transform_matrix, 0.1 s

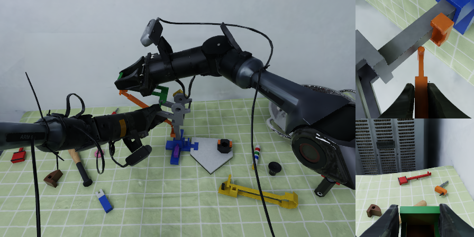R 444 157 260, 9 96 -26, 100 -9 0, 29. L 443 87 124, 64 -60 -48, 10 69 -72, 10. Camera 13 14 547, 71 4 -70, 0 -100 -7
right matrix: 0.028 0.996 0.089 0.444 0.257 -0.093 0.962 0.157 0.966 -0.004 -0.258 0.260; gripper: 0.029
left matrix: -0.764 0.104 0.637 0.443 -0.406 0.689 -0.600 0.087 -0.501 -0.717 -0.484 0.124; gripper: 0.010

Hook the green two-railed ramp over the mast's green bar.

right matrix: 0.030 0.992 0.126 0.454 0.256 -0.129 0.958 0.154 0.966 0.004 -0.257 0.258; gripper: 0.000
left matrix: -0.785 0.098 0.612 0.441 -0.387 0.694 -0.607 0.087 -0.484 -0.713 -0.506 0.112; gripper: 0.000
